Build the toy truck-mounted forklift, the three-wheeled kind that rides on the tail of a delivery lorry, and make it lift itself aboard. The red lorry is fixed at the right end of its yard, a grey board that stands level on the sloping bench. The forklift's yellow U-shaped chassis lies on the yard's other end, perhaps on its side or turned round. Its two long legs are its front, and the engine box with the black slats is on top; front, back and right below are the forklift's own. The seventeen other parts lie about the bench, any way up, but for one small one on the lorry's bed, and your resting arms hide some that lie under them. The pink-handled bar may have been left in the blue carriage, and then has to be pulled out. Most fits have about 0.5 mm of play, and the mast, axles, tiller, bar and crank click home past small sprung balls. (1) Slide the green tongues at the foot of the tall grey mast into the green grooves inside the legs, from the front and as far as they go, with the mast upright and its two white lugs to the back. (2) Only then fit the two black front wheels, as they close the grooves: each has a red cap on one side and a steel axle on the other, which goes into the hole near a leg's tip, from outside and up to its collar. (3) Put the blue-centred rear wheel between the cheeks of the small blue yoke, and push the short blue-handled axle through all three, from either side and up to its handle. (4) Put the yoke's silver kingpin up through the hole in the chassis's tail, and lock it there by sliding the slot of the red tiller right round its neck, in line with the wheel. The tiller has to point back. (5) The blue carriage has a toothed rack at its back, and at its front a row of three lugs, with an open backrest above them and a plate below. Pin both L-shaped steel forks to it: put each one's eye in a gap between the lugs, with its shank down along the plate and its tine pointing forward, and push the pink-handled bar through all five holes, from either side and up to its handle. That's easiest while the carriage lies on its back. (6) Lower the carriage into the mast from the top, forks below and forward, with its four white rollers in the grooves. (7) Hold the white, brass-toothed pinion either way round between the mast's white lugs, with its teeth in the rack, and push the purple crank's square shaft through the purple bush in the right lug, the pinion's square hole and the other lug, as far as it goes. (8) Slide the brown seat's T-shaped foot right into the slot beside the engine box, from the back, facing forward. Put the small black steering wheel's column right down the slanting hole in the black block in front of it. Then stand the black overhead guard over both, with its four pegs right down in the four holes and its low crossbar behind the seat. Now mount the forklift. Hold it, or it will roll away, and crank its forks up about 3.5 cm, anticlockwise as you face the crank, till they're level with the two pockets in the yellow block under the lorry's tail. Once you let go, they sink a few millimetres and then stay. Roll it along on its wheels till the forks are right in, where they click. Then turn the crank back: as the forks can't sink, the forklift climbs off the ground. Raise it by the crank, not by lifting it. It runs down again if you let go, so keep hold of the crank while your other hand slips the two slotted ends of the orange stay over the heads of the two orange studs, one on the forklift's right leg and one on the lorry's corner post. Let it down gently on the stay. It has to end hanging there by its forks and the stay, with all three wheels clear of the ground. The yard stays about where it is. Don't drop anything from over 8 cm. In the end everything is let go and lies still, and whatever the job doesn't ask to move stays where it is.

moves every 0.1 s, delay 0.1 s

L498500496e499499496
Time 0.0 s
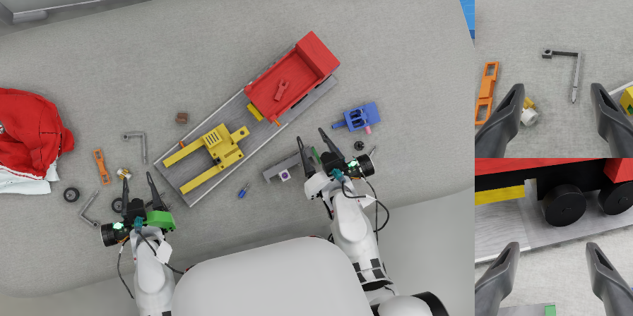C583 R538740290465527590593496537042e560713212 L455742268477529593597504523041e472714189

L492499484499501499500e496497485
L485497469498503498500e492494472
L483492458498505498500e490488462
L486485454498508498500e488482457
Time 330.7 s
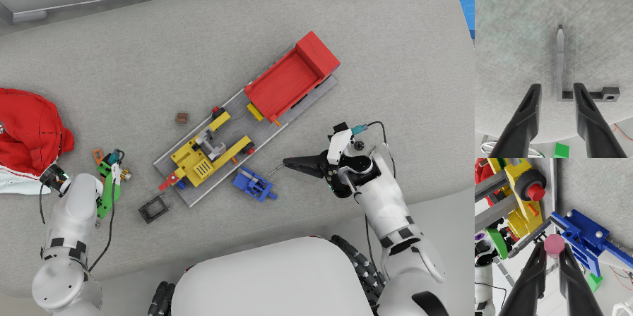C583 R527746276414549515537580454009e574708229 L428756255479597489580510440021e440691222

L500504498
L500504498
L499504498499500501500
L499504498
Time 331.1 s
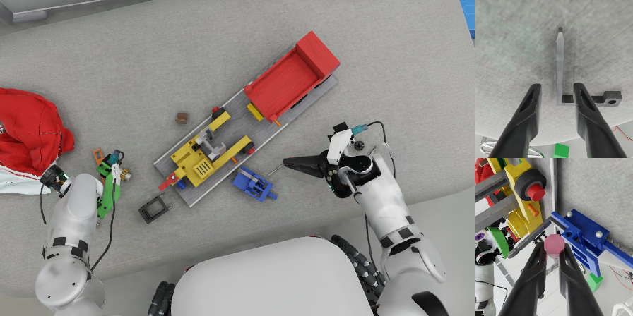C583 R527746276414549515537580454009e574708229 L427757255479597488580510440021e441692223

L500503499
L500503498
L500503498
L500503498
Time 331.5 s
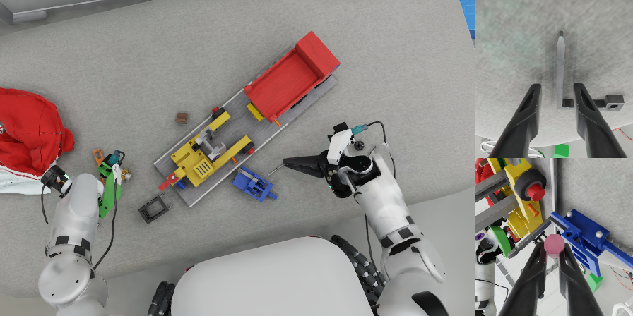C583 R527746276414549515537580454009e574708229 L427758255478597488580510440021e442692223

L500503499
L499503499
L499503498
L500503498
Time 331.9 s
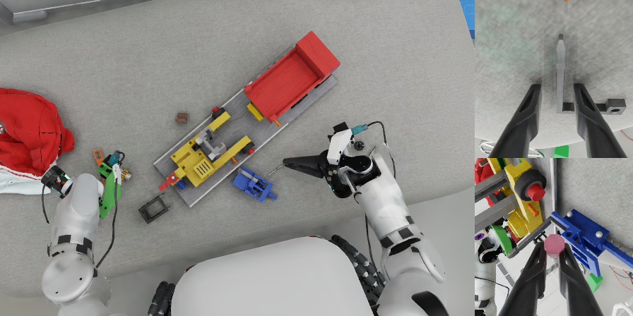C583 R527746276414549515537580454009e574708229 L427759255479597488580510440021e443693224

L500502499
L500500500
hold
L500499500
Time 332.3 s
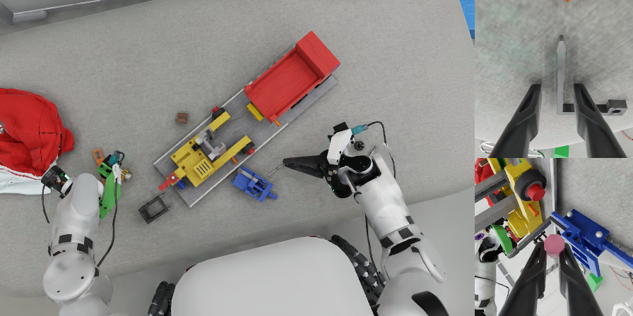C583 R527746276414549515537580454009e574708229 L427760255479597487580510440021e443693224

hold
hold
L499500499500500500479
L499500499500500500479
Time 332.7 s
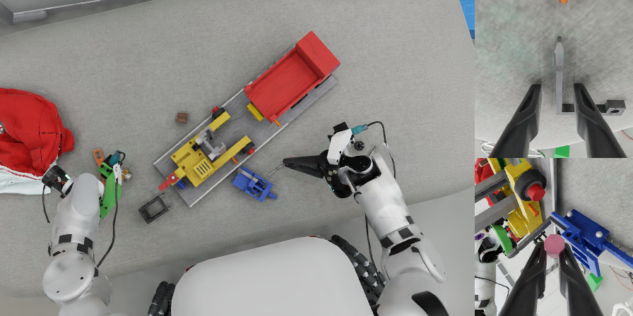C583 R527746276414549515537580454009e574708229 L427759255479597488579510440008e443693224

L500500499500500500493
hold
hold
hold
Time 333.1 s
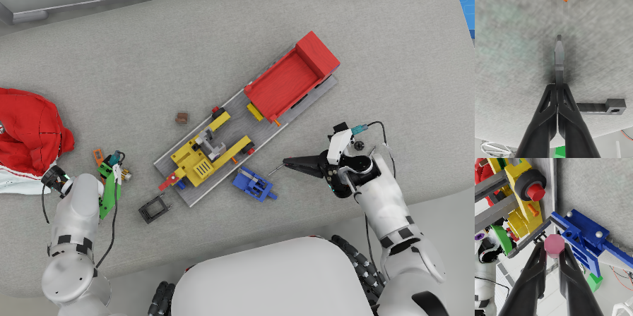C583 R527746276414549515537580454009e574708229 L427759255479597488579510440003e442693223

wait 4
L500494500
L500487500
L499480501
L499474502
L498476502
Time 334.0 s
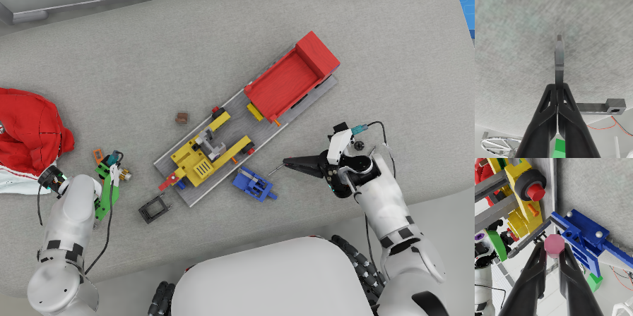C583 R527746276414549515537580454009e574708229 L427753254479597487579509440003e438690221

L498480502
L500489502
L500497502
hold
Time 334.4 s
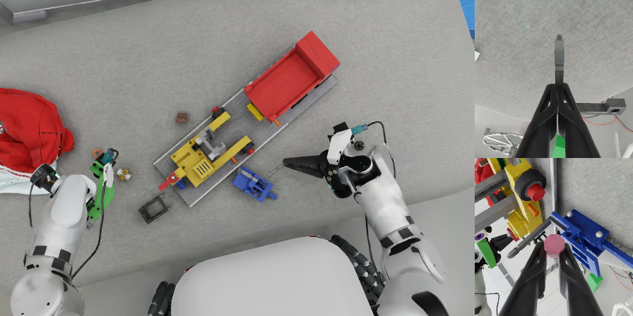C583 R527746276414549515537580454009e574708229 L427747254479597487579510440003e435686219

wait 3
L501500501501500499498e499500499
L505501500504500498498e497500495
L510502498507501495498e494499490
L513502497509501493498e492498486
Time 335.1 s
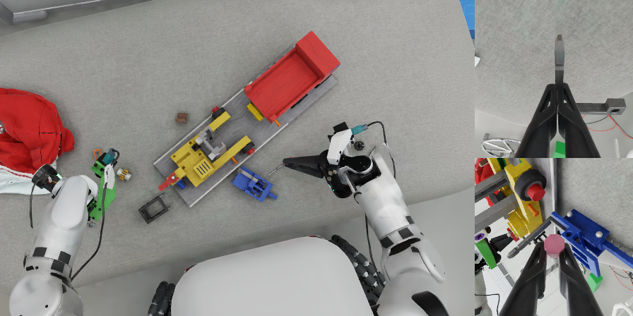C583 R527746276414549515537580454009e574708229 L429747255482598494579510440003e433686216

L517501496512501492498e491497483
L521498495514502490498e490496479
L523494494515502489498e490494478
L525490493515502489498e491492478
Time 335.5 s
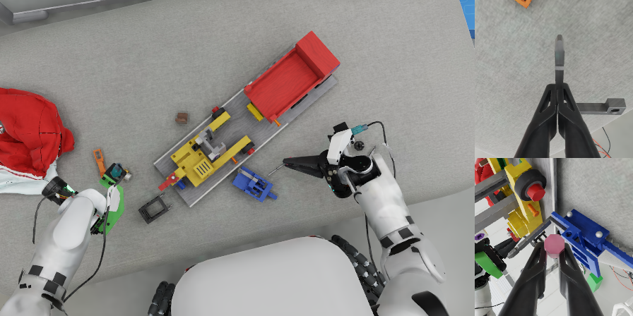C583 R527746276414549515537580454009e574708229 L437747254495599512579511440003e430685210

L527486492515503489498e492491478
L527483491515503488498e493489479
L526481491514502489498e494488481
L523480491512502491498e495489484
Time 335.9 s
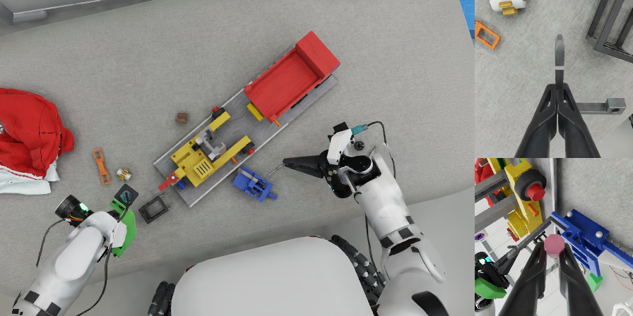C583 R527746276414549515537580454009e574708229 L449740252513593534579511440003e427681202

L520482492509502492498e496490487
L515486493507502494498e497492491
L509492495504501496498e498495495
L502497498e499498498
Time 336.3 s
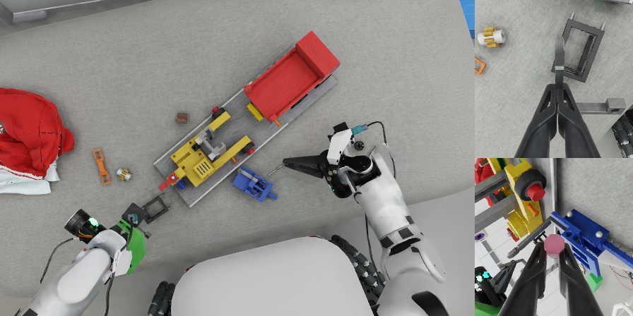C583 R527746276414549515537580454009e574708229 L457733249524586546578511439003e425677197

hold
hold
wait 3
L502501501501500500498e501502500
L507504505504500497498e502507502
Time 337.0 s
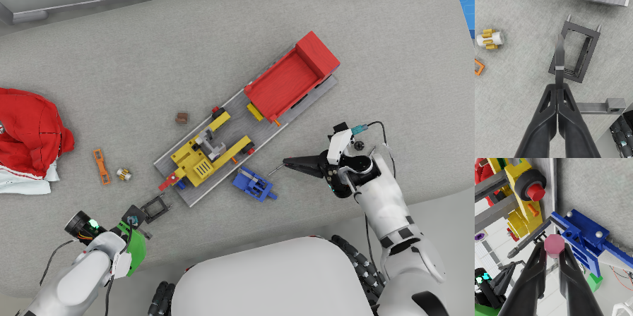C583 R527746276414549515537580454009e574708229 L457733249524585546579511439004e426678197

L514508511509500494498e505515504
L520511515512500492498e508522505
L526512517514500489498e511527505
L530512516516500487498e515530505
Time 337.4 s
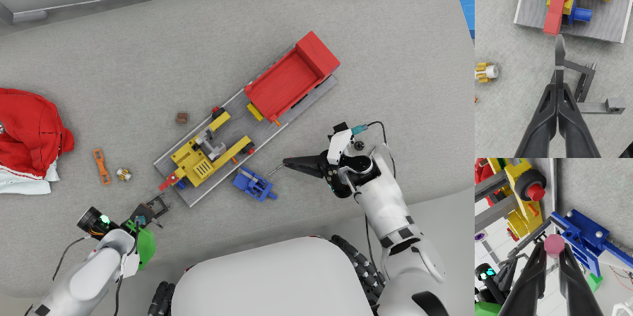C583 R527746276414549515537580454009e574708229 L463736254532575558580512441004e428684198

L534512513518500487498e519532503
L537510510518499487498e523532501
L538508506517499486498e526531499
L537505502517499487498e527528497
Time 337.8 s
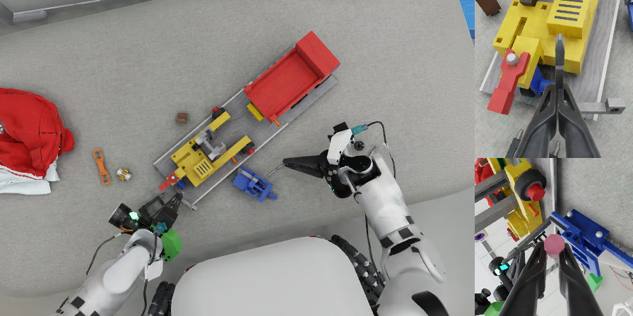C583 R527746276414549515537580454009e574708229 L478740259544549575582512444004e436697199

L536503498515498488498e528524495
L533500495513499489498e526520495
L527499494511499491498e523515495
L520499495508499494498e518511496
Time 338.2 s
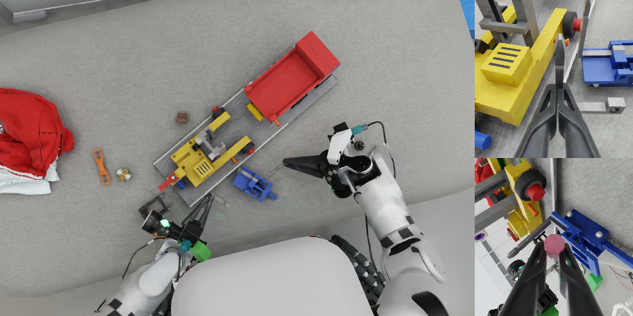C583 R527746276414549515537580454009e574708229 L493741258549521585585510448004e447706197

L513499497505499497498e511506498
L505499499e505502499
hold
hold
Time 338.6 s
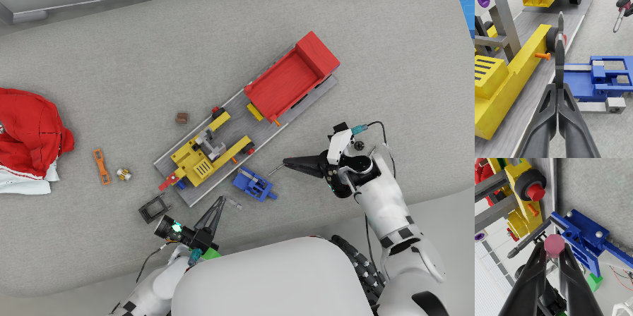C583 R527746276414549515537580454009e574708229 L496741257549516586586510449004e451709197

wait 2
L506502509e506503508
L515505526e517507522
L517503530e520506525
L509500516e510503513
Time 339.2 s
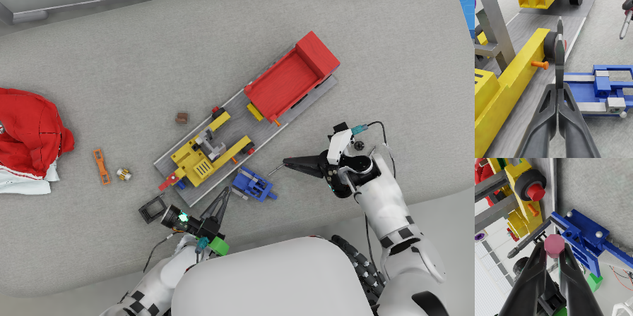C583 R527746276414549515537580454009e574708229 L500742265549516586586510449004e455710201

L502500504
hold
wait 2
L500501501498500501498
L500502501496500502498
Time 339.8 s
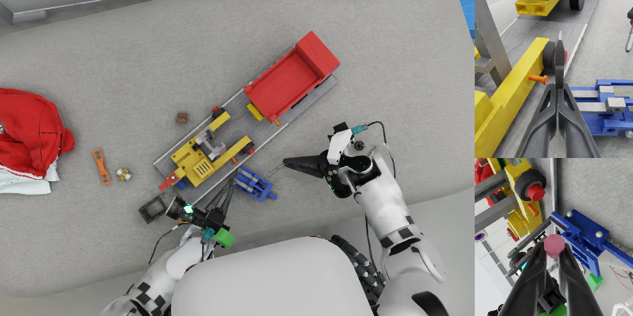C583 R527746276414549515537580454009e574708229 L501742266549517586586510449004e457711203

L499501501496500502498
L499502501
L499503501
L500503500
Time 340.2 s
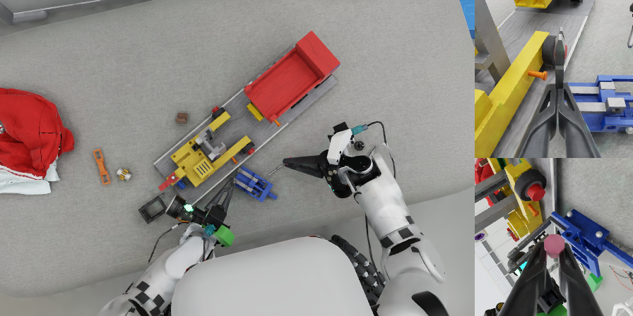C583 R527746276414549515537580454009e574708229 L501743266548521585586509449004e456710204

L500503500
L500503501
L500502501
L500502500
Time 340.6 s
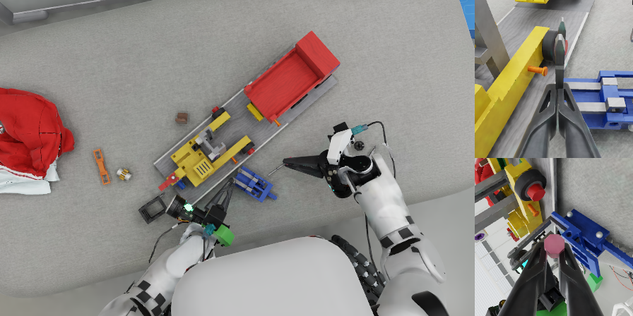C583 R527746276414549515537580454009e574708229 L501744266548521585586509449004e457711204

L500503500
L500503500
L500502501
L500502501
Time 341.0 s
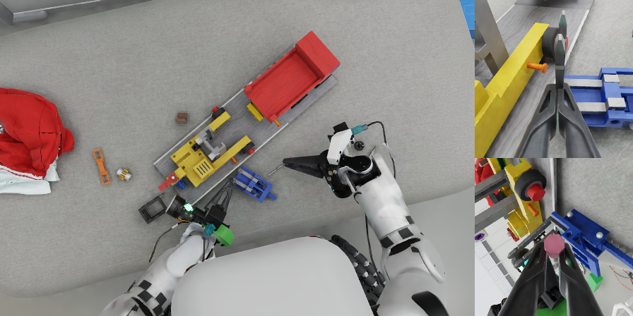C583 R527746276414549515537580454009e574708229 L501745266548521585586509449004e458711204

L500502501
L500502500
L500502500
hold
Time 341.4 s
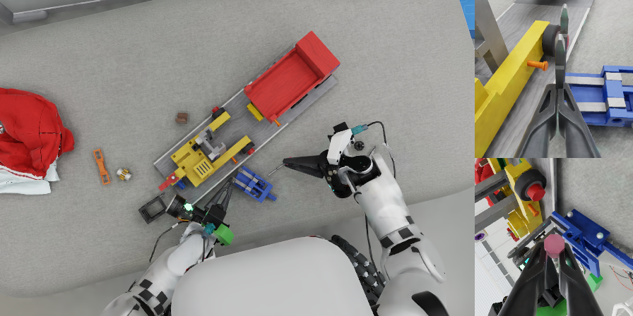C583 R527746276414549515537580454009e574708229 L501746266548521585586509449004e458711205

hold
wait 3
L501501500500500500520
L501501500500500500520
L500500500500500500513
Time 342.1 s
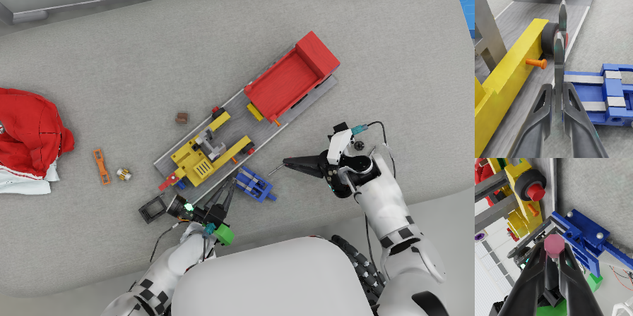C583 R527746276414549515537580454009e574708229 L501746266548521585586509449015e458711205

hold
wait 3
L498497498
L497494497
L496489493
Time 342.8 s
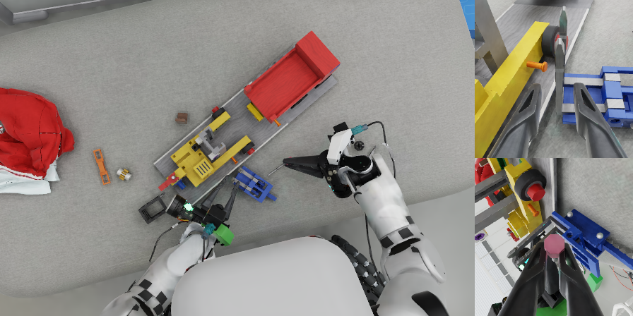C583 R527746276414549515537580454009e574708229 L501745266549521585585509449022e457711204

L495485490
L496492493
L498499497
hold
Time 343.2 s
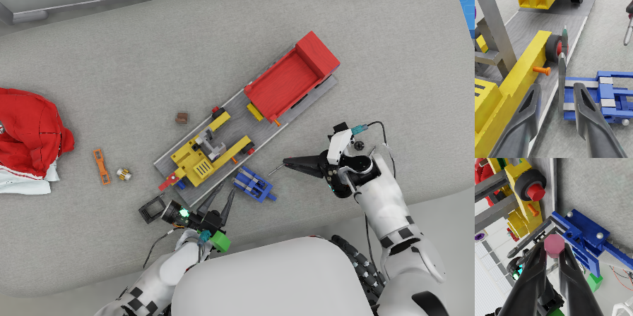C583 R527746276414549515537580454009e574708229 L499741264549521585585509449022e453709201

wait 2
L498499498e498499498
L494495493e492497493
L489490486e486494486
L486486480500499500500e481490482
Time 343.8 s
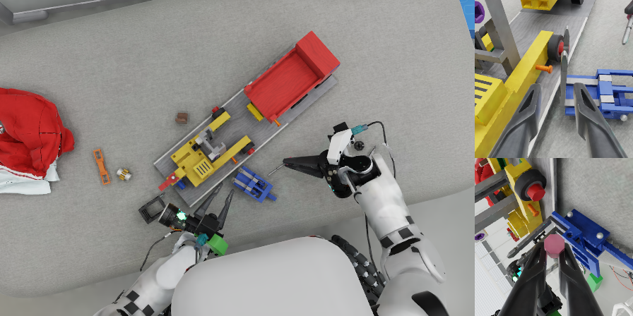C583 R527746276414549515537580454009e574708229 L497739261549521585585509449022e451708199

L486482477e479487481
L488480476e479485481
L490480478e482484483
L493484483e486486487
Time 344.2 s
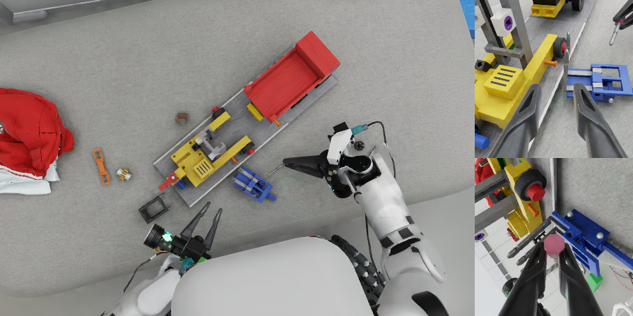C583 R527746276414549515537580454009e574708229 L492731252548520585586509450022e443703192

L496490489499501500500e491491493
L498496496e496496497
hold
hold
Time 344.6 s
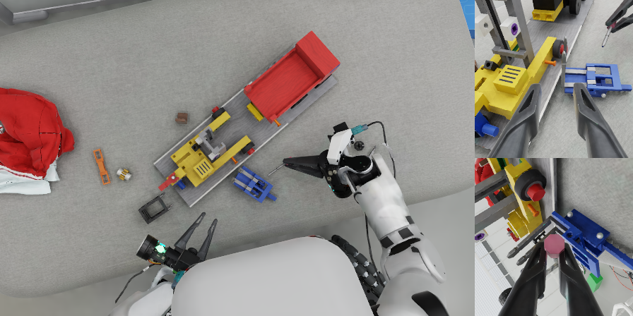C583 R527746276414549515537580454009e574708229 L490727249548521585586509449022e439700189

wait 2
L501502500e501501500
L502505502498499501500e503503502
L504509505495499503500e505505505
L506512509493498504500e507508509
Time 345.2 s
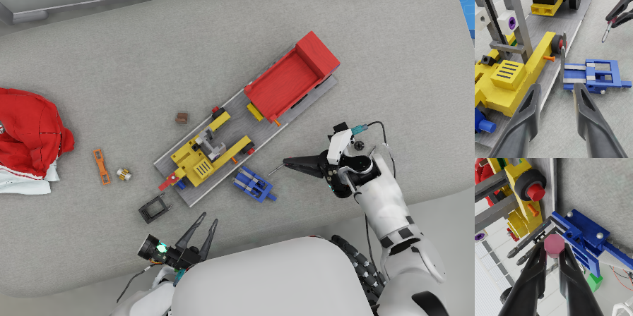C583 R527746276414549515537580454009e574708229 L491729249548524585586508449022e440701190

L509515511491498504500e509510512
L511517511490498505500e511511514
L513518512488498506500e513511516
L515518512487498506500e515511519
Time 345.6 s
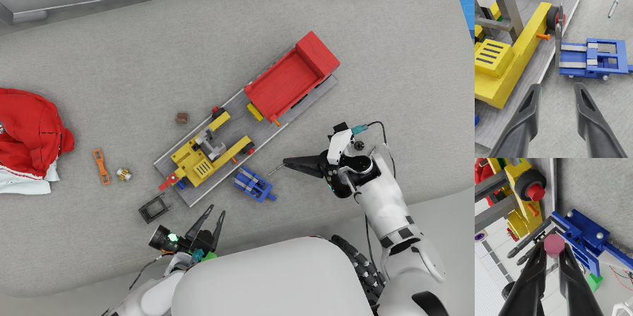C583 R527746276414549515537580454009e574708229 L495738254542544580587507451022e445705196

L516517511486498507500e516510521
L518516510486499508500e517508522
L519513508486500508500e518507523
L519510506485501508500e519505523
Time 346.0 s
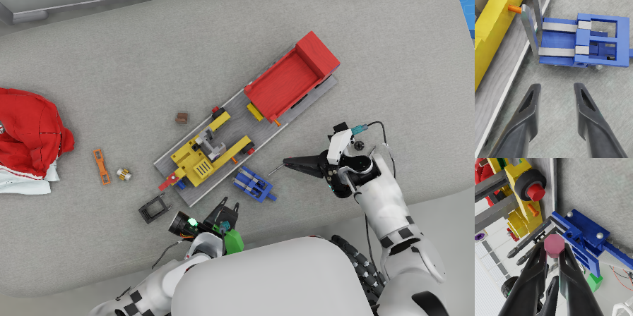C583 R527746276414549515537580454009e574708229 L501745257535563570587506451022e451708203

L519508505486501508500e519503523
L518505503487501508500e519501523
L517503501488502509500e518499522
L515501501489502509500e518498520
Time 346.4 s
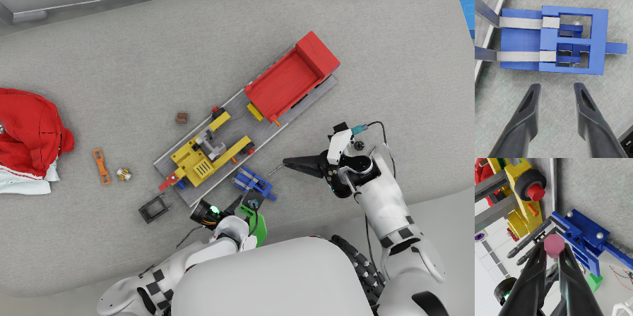C583 R527746276414549515537580454009e574708229 L509748257526581553585506448022e459709212

L513499500491502508500e516497517
L511497499493502507500e513496514
L508497499494501506500e511496512
L506498500496500504500e508497509
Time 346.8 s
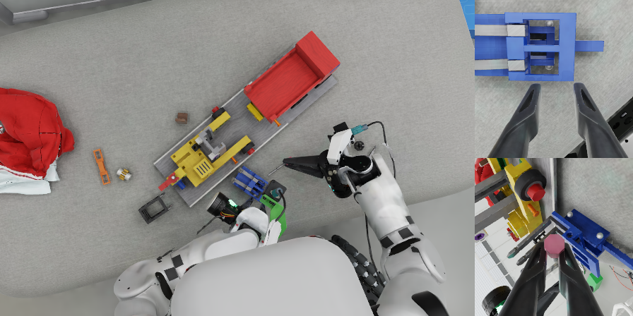C583 R527746276414549515537580454009e574708229 L513748256517590540583509445022e465708218

L504498500498500502500e505498505
L502499501e502499502
L501499501
hold
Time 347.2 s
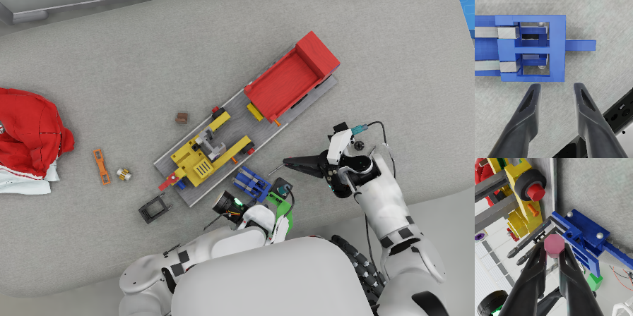C583 R527746276414549515537580454009e574708229 L515748256515592537583509445022e467708220

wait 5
L500501501
L500502501
L500503501
L500503501
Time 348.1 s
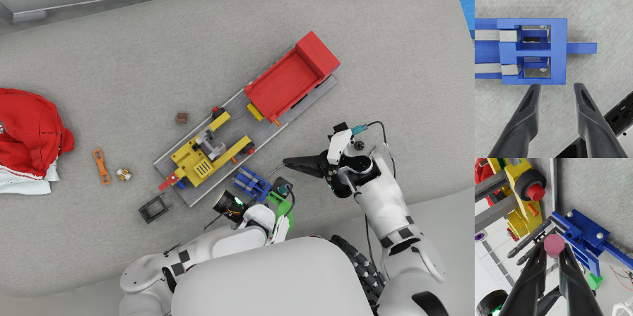C583 R527746276414549515537580454009e574708229 L515748257514591538583510445022e468708220

L501503500e505504493
L501504500e506505492
L501505499
L500504501
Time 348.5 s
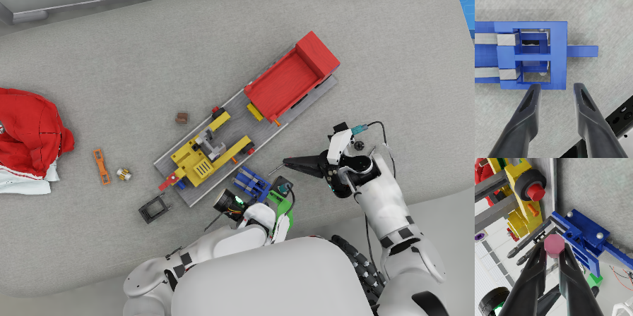C583 R527746276414549515537580454009e574708229 L515749257515591538583510445022e469709219

L500503500
L501503500
L501504500
L501504500
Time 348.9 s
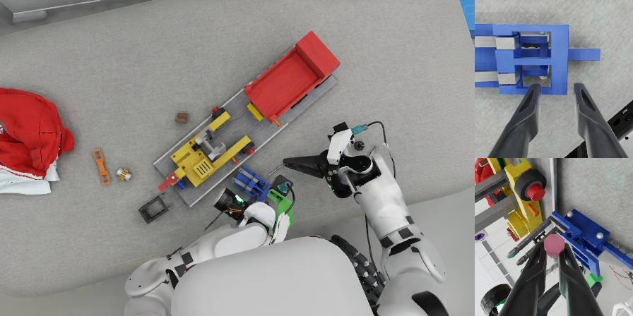C583 R527746276414549515537580454009e574708229 L515751258514591538583510445022e469709219

L501504500
L501503500
L500503500e504503495
L500504500e504503495
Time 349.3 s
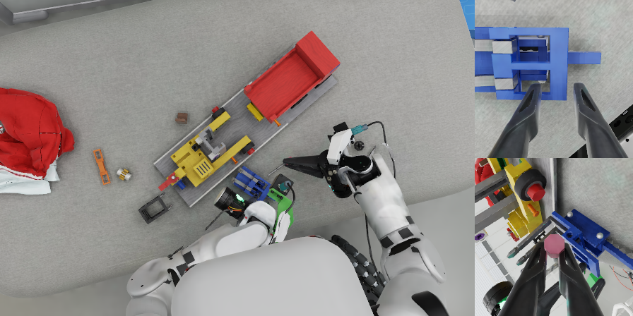C583 R527746276414549515537580454009e574708229 L515752258515591539583510445022e470709219

L500504499
L501503500
L501503500
L501503500
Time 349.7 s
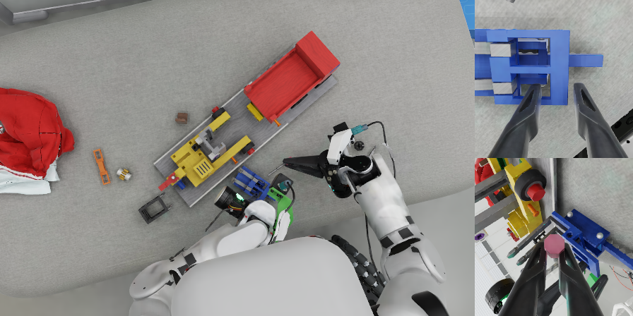C583 R527746276414549515537580454009e574708229 L515753258514591538583510445022e471709218

L501503500
L501503500
L500503500
L500503500
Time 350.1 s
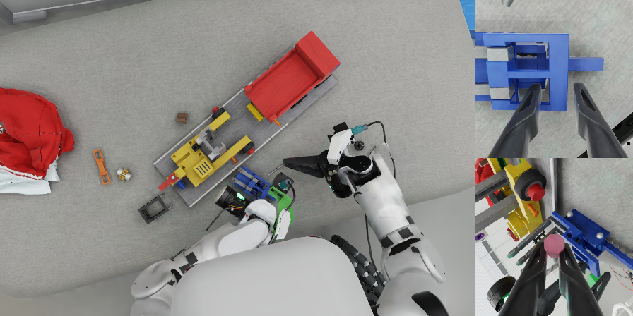C583 R527746276414549515537580454009e574708229 L516754259514591538583510445022e472709218

L500502500
hold
hold
hold
L500501499499500500479
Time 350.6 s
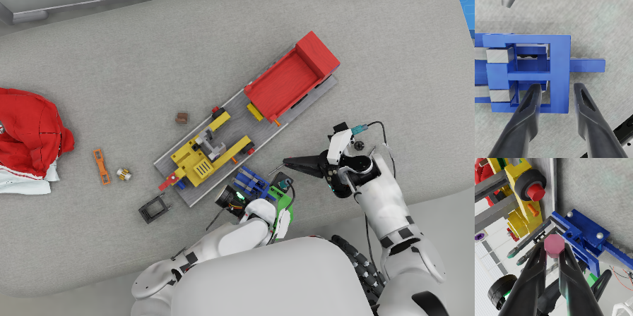C583 R527746276414549515537580454009e574708229 L516754259514591538583510445022e472709218

L501501499499500500479
L500500499500500500491
L500500499500500500492
L499501500500500500492
